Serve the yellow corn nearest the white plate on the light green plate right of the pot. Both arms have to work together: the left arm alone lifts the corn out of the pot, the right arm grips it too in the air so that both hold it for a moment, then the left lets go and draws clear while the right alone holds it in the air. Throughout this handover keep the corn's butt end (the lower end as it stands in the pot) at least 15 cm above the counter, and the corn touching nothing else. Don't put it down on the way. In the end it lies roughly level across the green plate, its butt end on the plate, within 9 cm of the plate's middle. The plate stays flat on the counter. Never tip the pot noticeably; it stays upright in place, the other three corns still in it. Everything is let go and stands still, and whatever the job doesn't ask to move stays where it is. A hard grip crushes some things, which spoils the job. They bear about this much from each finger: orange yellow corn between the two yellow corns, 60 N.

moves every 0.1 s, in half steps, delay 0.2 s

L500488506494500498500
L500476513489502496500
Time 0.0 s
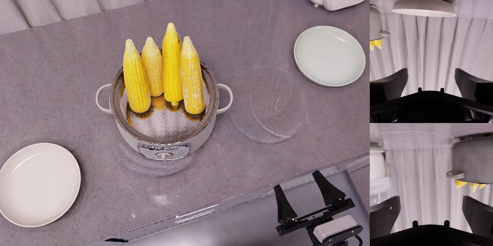C568 R557663285467507594405497467086 L418658241474497597404506474086

L503444539476506490494
L509402559470512489494
L521384588469520486494
L530390606469526484500
L539406619471530485495
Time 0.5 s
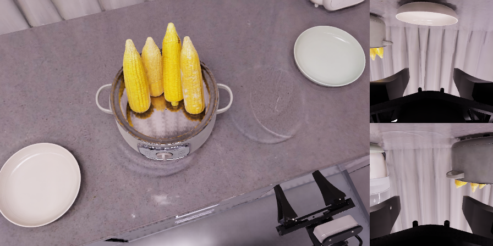C568 R557663285467507594406497467086 L418654247478517596403506477080

L546414623475534486500
L555422628483540486495
L559426629488540484500
L563434628495540484495
L566436625497542482500
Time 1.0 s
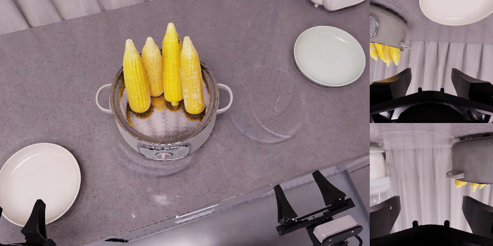C568 R557663285467507594406497467086 L426642273502542591401513496073

L571440622501544482495
L581440619506546481500
L586442616511548478495
L593440612515550478500
L597440605522552475495
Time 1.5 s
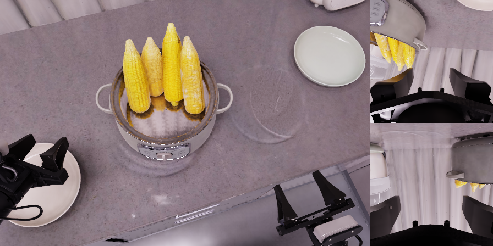C568 R557663285467507594406497467086 L436642305530549581405524521064

L600436598525552472500
L594430575529548473500
L589420557531546474500
L576406525530538476500
L566392502530532478500
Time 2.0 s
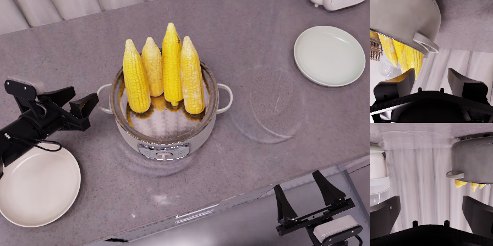C568 R557663285467507594406497467086 L446651329552543574415532541060

L556382480527526481500
L550372467526522485500
L547370462525520487500
L546370460523520486500
L546372460523520486500
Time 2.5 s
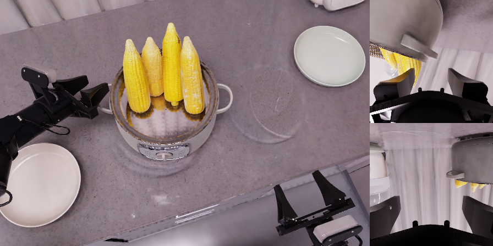C568 R557663285467507594406497467086 L450655337559539571419535548060

L544372459523520486500
L539386462521518488500
L531412468516514490500
L520448477508510494500
L510480486503504497500
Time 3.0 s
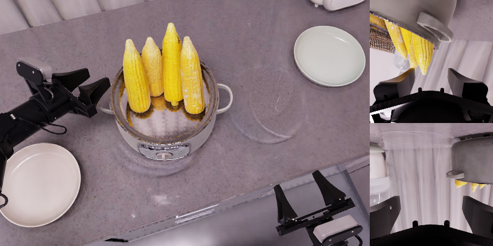C568 R557663285467507594406497467086 L454643335564531570423534555060

L504498495
hold
L497508501
L497508501
L499506502
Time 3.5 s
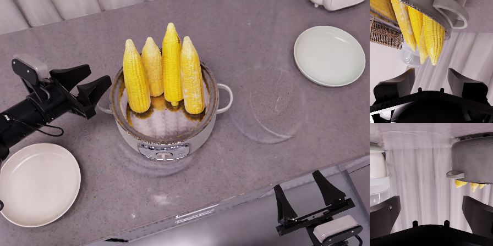C568 R557663285467507594406497467086 L456638332567527569426533558060

L499506502
L497504501
hold
hold
hold
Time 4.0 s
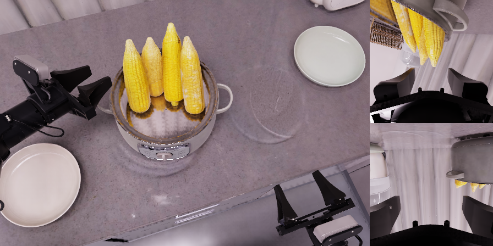C568 R557663285467507594406497467086 L456638332567527569426534558060

L504504508
L509510513
L523520526
L534532540
L541534550503500499500
L542532553
L539524550
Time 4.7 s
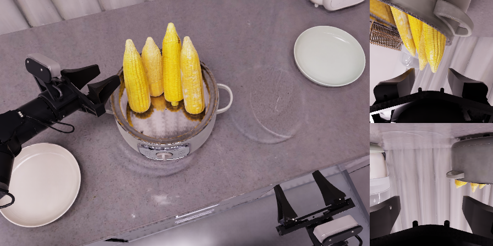C568 R557663285467507594406497467086 L460643336567528569426535558060

L536516545
L532508537
L528504532
L518498522
L510494514
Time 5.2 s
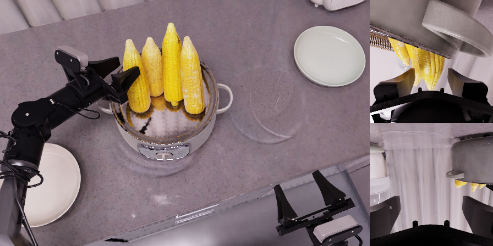C568 R557663285467507594406497467086 L468650345567527569426535558060

L502490507501500503460
L499488504503500503460
L497486501503500503460
L497486501503500503460
L498486499503500503460
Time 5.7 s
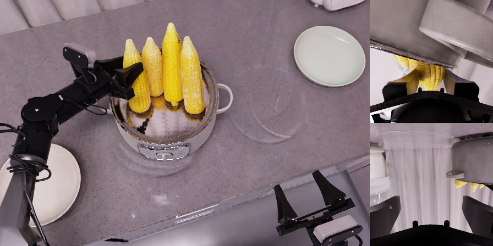C568 R557663285467507594406497467086 L471651348568527568427536558043

L497486501505500504460
R497484503501498503500 L496480499
R491468508503498505500 L497472497
R475426520506492514500 L494454492
R460386529511488520500 L491436487
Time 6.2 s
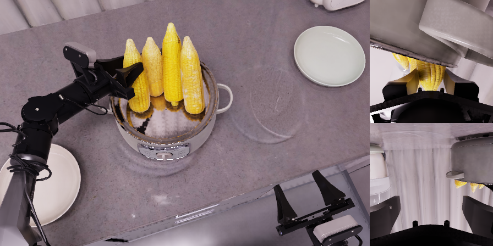C568 R556663285467508594406496467086 L471651348567528568426535558043

R438364539513480527500 L489416482
R423360545511474531495 L488398477504498495490
R406374548509468532494 L488384471504498493490
R395386549507464531500 L485378468504498493490
R383404548501458530500 L487378460500496492490
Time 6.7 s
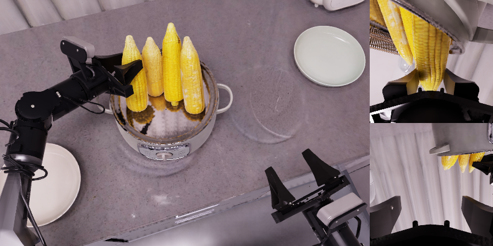C568 R545643292455500589412485456083 L471645346568531567427535559043

R369418543499452529500 L489380453499494489490
R364440535494448527500 L503392436492490485490
R365454530490448526500 L515404423487488481490
R373470519486448525495 L525428420485488481490
R381478512484450524495 L534450425483488480490
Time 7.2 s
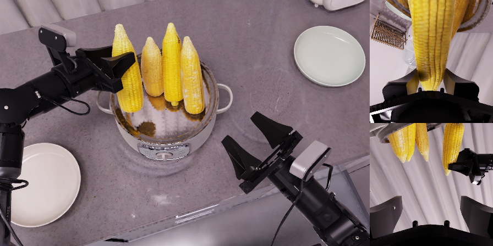C568 R519630303431495573432467434081 L470627337568532566427540556043

R403484502485458521500 L526468449489488482490
R421486497486466519500 L512478474492486485490
R451480495491476514500 L497482497499486489490
R472474496496486513500 L489484509502486492490
R489466495501494511500 L487484515504488493490
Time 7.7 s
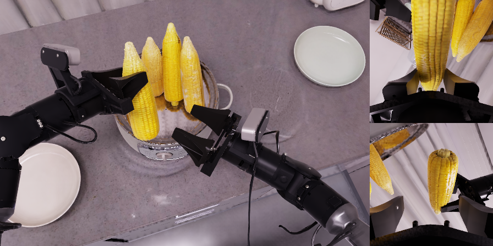C568 R496634306413496548460450423076 L478620322570534563430552549043

R501464496503500509500 L489484515504488493490
R507460498505502510500 L489482515504488493490
R509460499505502510500 L489482515504490493490
R509460499505502510500 L492484512504492495490
R509460497506504508500 L496488507503494497490
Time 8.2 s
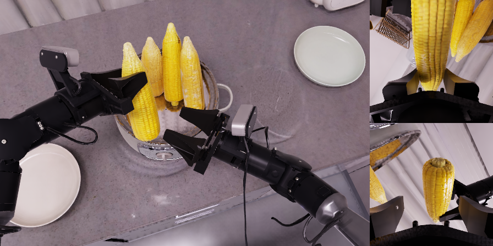C568 R492635306410497543465447423076 L477620322568533565429553547043

R508466496506504508500 L497490503
R509474499505504506500 L499492502
R506486502
R503494503
hold
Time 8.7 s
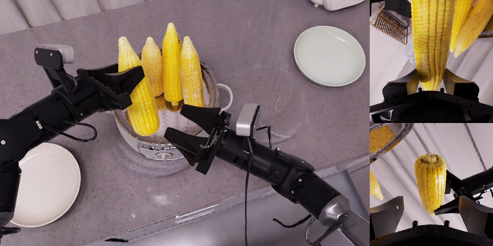C568 R493631305410492544466447422076 L476618323567531568429553546043

hold
hold
hold
hold
hold
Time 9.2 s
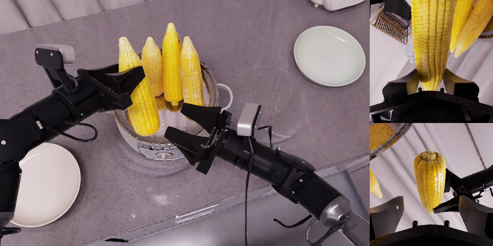C568 R493631306411492544466448422076 L476618323567531568429553546043

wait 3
R491498503
R483498507499498502500
R462494520497498503500
R444496531
R435496534495500503500
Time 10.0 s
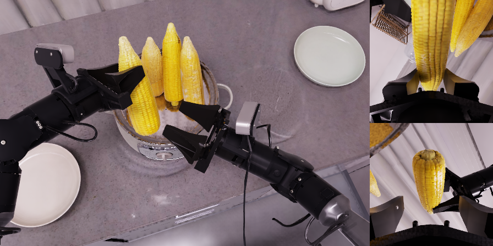C568 R491629307411491544467448422076 L476618323567531568429553546043

R434498536
R442498530
R450498526
R466498515
R479496508
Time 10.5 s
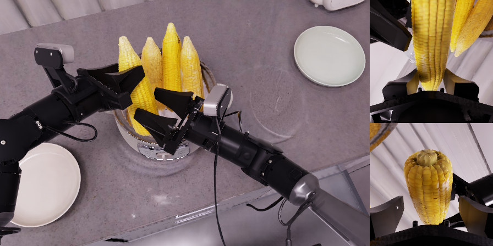C568 R479628313411491545467445423076 L476618323567531568429553546043

R489496501502498501460
R494494498502498501460
R497492495504498501460
R499494496502498501460
R499494496502498501460
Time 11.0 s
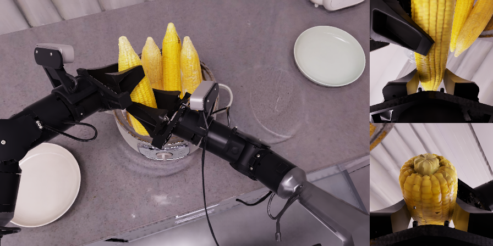C568 R475629315411492545467445423050 L476618324567531568429553546043

R499494496502498501460
R499494496
R499494496
R499496496
R499496496
R499496496
R499496497
R499496497
R501496498
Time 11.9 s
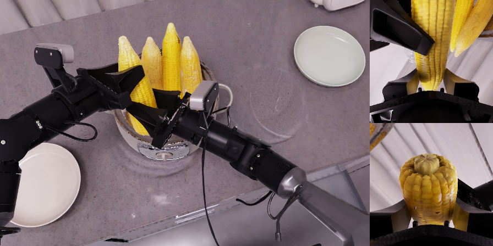C568 R475629315411492544467445423050 L476618324567531568429553546043

hold
R501496498
R501496498
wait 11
L501502498500500500531
L501502498500500500531
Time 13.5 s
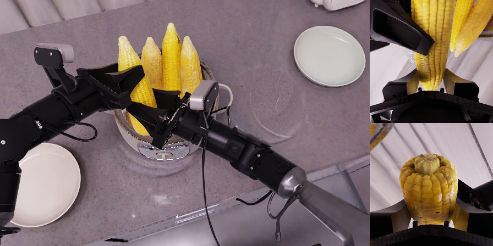C568 R475629315411492544467445423050 L476618324567531568429553546043

L500502500500500500525
L497508503499500502506
L496514505
L496512505
L496512505
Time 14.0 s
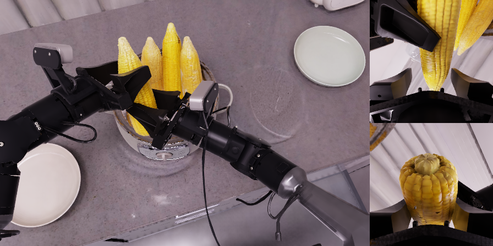C568 R475629315411492544467446423050 L477616323567530568430554546072

L487508494
L479504485
L456490459499498502500
L436474434500496500500
L421464415500486500500
L416462407500476500500
R511496512503508499490 L428472421498474499500
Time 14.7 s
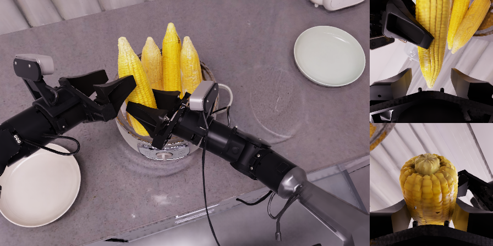C568 R475629315411492544467445423050 L467613314564530571427553543072

R525492522505514497490 L438484443498476499500
R556488549509528490490 L461502476496484499500
R585488576512542483490 L477514499494490500500
R613492595510552476490 L486520512494494500500
R624496599508556473490 L489522515494494500500
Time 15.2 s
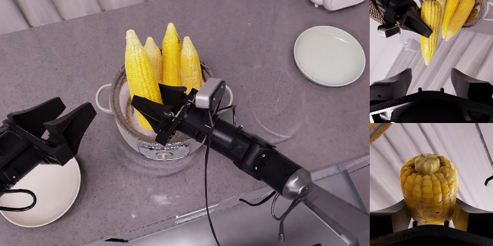C568 R480626318414491551461448424050 L458606301556528578423552536072

R631502597505556470490 L490520514496496499500
R635504592504556468490 L490520514496496499500
R639508587498554466490 L492516512
R640510583497552463490 L497508510
R642514577491548462490 L498508508
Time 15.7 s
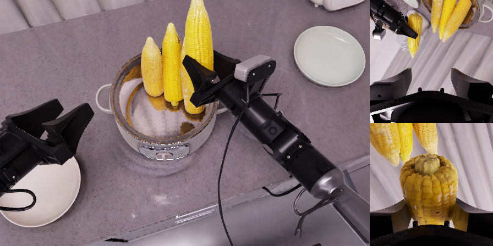C568 R506625338439501579427460444050 L457607301554529579422553534072

R643520573489544461490 L498506506
R643526567483542461490 L499504504
R643532565479538460490
R641546564471534460490
R641560564464530460490
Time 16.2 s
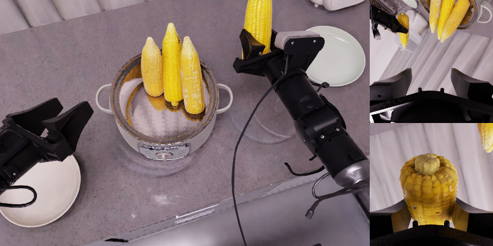C568 R536628352470519594406475475050 L456609302554530579422553533072

R638572561459522462490
R635578558457518464490
R630584555456510467490
R626590553454506473490
R623598550455498478490
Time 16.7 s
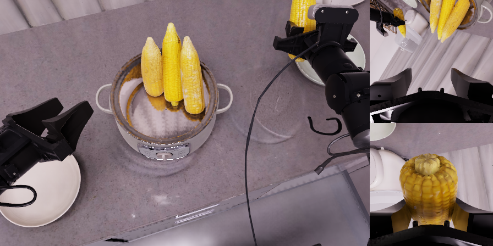C568 R564639364495546589400493498049 L456608302554530579422554533072

R616602544453494483490
R606602535457490489490
R594600527461488492490
R575584515468486496490
R558568508473486498490
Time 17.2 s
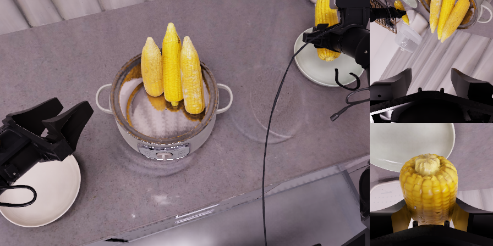C568 R588660376499570571400501498049 L456608302554530579422553533072

R539542497482488499490
R524524491487490500490
R510506486492492500490
R503494484494494500490
R499490483494496500490
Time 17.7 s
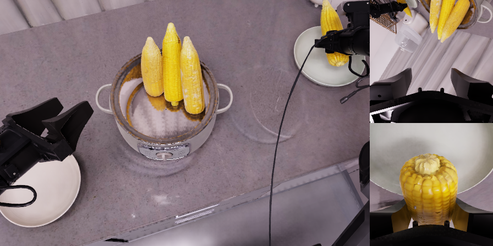C568 R598674380495578562400501492049 L456608302554530579422553533072

R498490480494496500490
R498492480492496500490
R498492480492496500490
R499492483494498498490
R502492488
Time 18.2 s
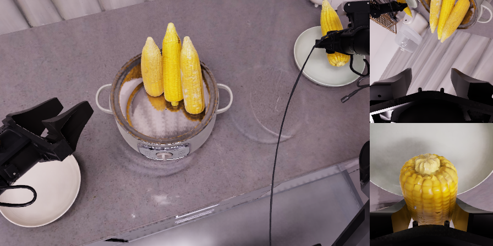C568 R598674380494579561400500491049 L456608302554530579422553533072

R504492493
R502496494
hold
hold
hold
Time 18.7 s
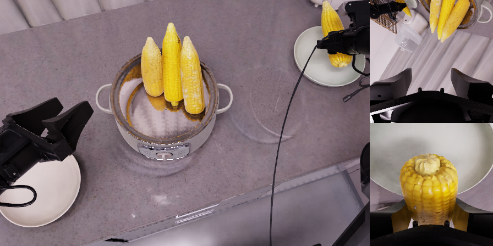C568 R598672378495580560401501490049 L456608302554530579422553533072

hold
hold
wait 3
R502510501
R502518501501502503490
R506532502
